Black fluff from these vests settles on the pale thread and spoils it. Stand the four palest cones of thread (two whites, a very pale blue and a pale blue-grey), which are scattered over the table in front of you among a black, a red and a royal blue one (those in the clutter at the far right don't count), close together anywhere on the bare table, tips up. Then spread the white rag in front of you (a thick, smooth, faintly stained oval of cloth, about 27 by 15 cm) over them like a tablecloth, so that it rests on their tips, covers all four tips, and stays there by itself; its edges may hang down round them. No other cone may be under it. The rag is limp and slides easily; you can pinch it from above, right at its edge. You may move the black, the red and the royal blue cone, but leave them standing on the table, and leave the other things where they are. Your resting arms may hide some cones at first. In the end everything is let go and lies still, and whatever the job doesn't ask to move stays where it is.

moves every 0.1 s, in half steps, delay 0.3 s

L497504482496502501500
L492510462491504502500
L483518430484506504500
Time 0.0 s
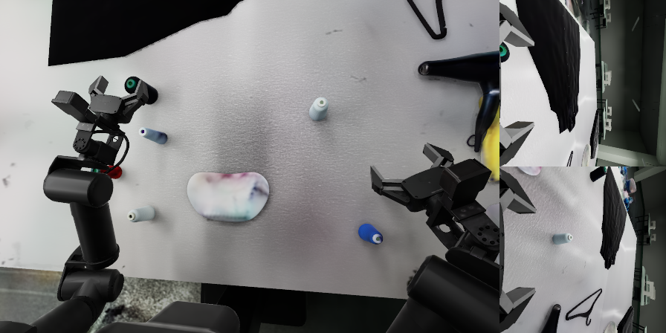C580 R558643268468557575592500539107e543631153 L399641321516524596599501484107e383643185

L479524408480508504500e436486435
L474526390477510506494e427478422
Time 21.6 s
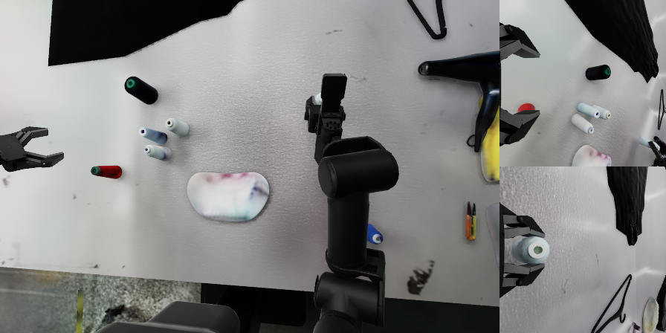C580 R526674308504573569600500495044e531638192 L338653279546580538563500422083e322560188

hold
R478498496500492500490
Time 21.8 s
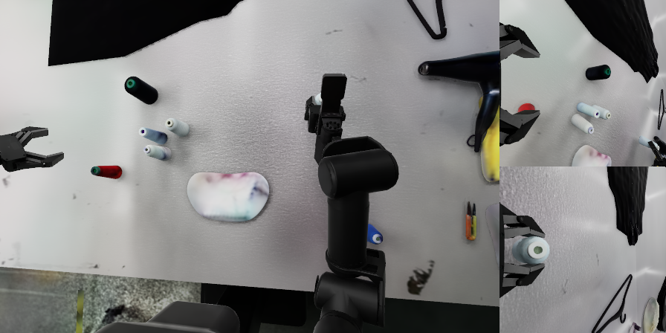C580 R527674308504573569600500495044e531638192 L338653279546580538563500422083e322560188

R457500489500486500490
R418500480500474500490
R391500472500464500490
R372500468500458500490
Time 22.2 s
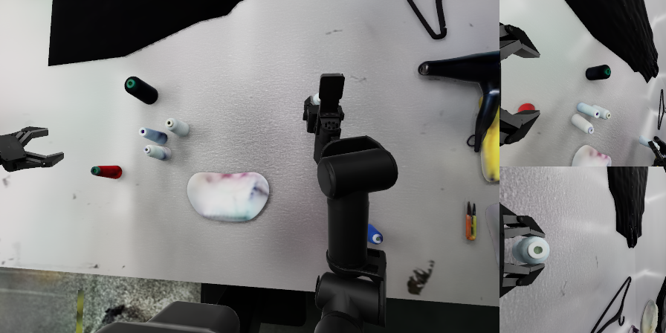C580 R523674307500572569600500499044e532638192 L338653279546580538563500422083e322560188

R368502467498458499490
R364500466500458500490
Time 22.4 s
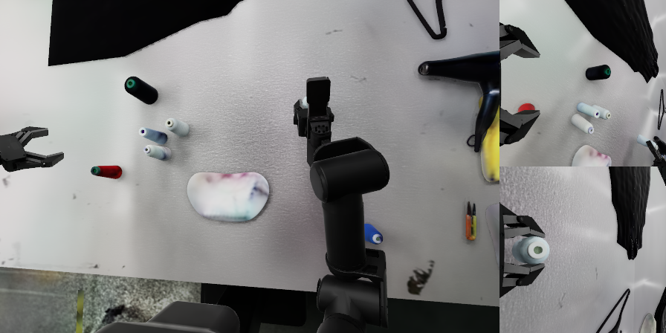C580 R511673305491572569599500512044e533638191 L338653279546580538563500422083e322560188

R363496468502458501490e509490526
R365498469501458498490e502490534
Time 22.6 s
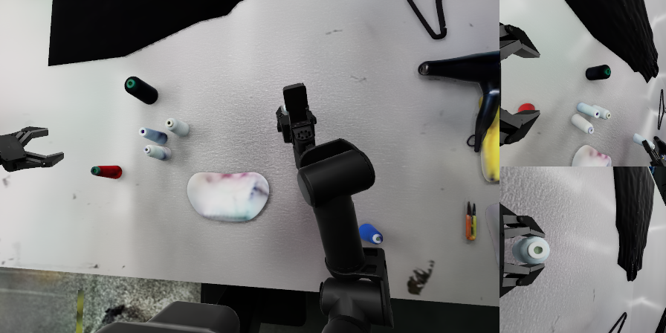C580 R498674301481573566596501527044e534637191 L338653279546580538563500422083e322560188

R365498470501458498490
R367498471500462500490
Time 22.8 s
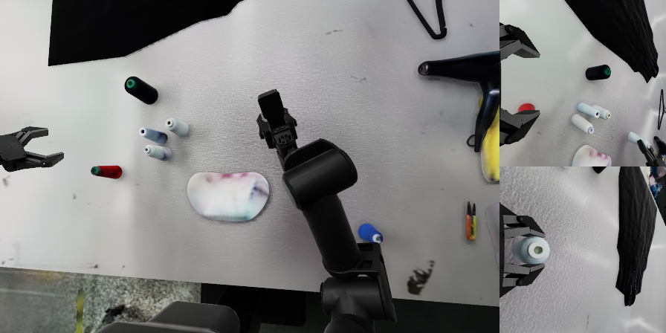C580 R484674298471572563591501541044e534636193 L338653279546580538563500422083e322560188

R367500469500464500490
R369500472502468501490
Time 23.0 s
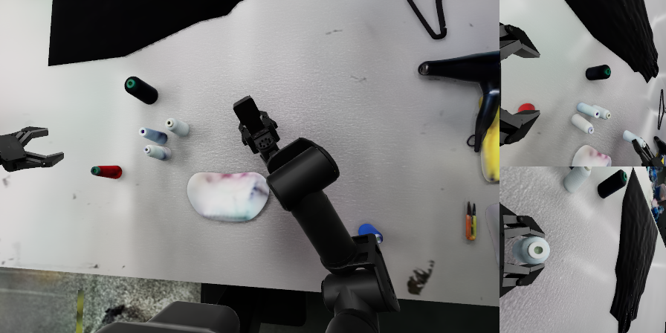C580 R470674295462573558584500554044e534635197 L338653279546580538563500422083e322560188

R373502473502472501490
R375504471500478500490
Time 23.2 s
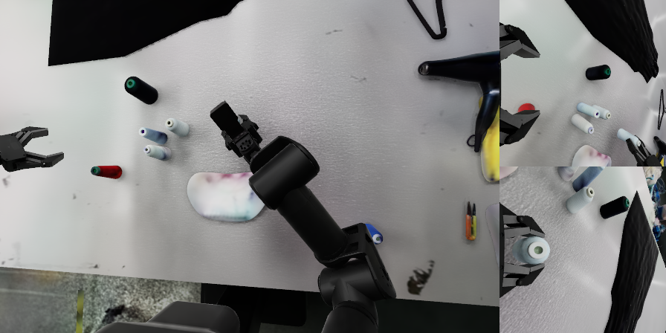C580 R457674291455573552576501565044e531635202 L338653279546580538563500422083e322560188

R379504472501482498490
R387508473500486500490
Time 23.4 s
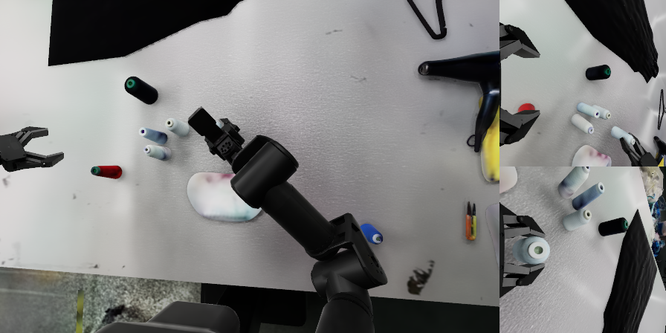C580 R444674289450572548569500572044e526635206 L338653279546580538563500422083e322560188

R397510476500490500490
R434524485
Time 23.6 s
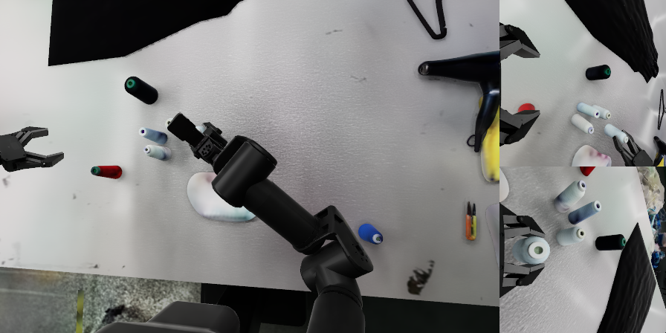C580 R431675286447572544564500576044e520635209 L338653279546580538563500422083e322560188

R461534491
R490540497e503496509
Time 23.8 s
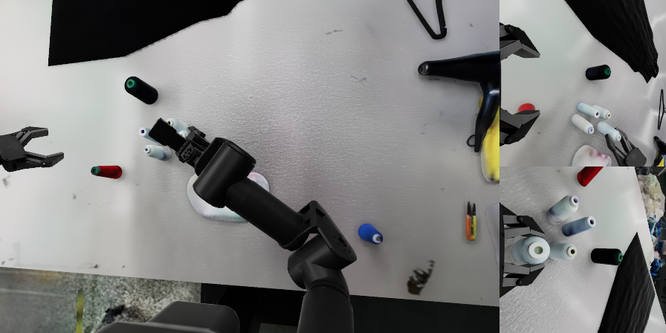C580 R421676283446573542562500579044e514635210 L338653279546580538563500422083e322560188

R495534494e511494512
R503518503501500498514
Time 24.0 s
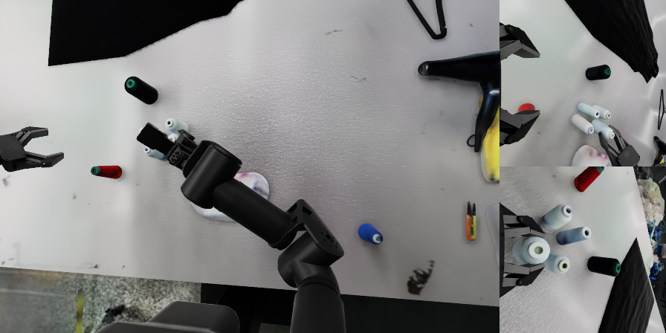C580 R417679283445572543561500579044e511634211 L338653279546580538563500422083e322560188

R502508501501500498513
R498500501500500500511
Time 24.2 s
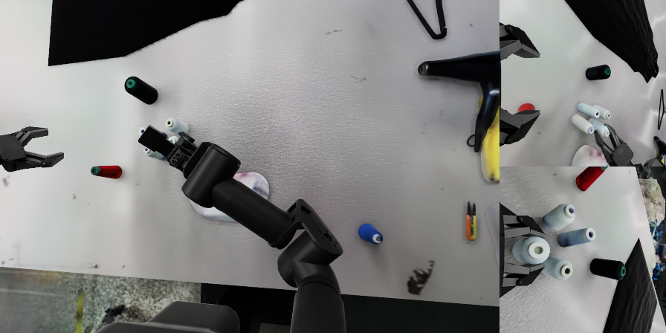C580 R416683282445572542561500579044e511634211 L338653279546580538563500422083e322560188

hold
hold
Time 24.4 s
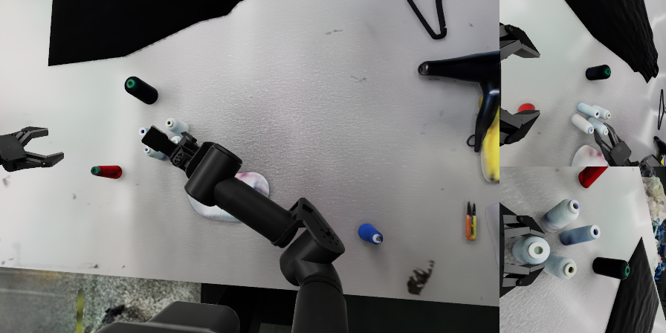C580 R416683282446573542561500579053e512634212 L338653279546580538563500422083e322560188

hold
hold
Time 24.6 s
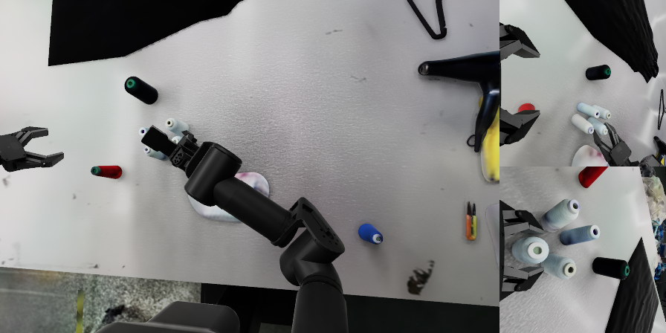C580 R416684282446573542561500579055e512634212 L338653279546580538563500422083e322560188

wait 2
R511482493 L516506494497496503500
R521464485 L533510487494490505500
R536444477 L567520472491484508494
R546432470 L586530463486478511494
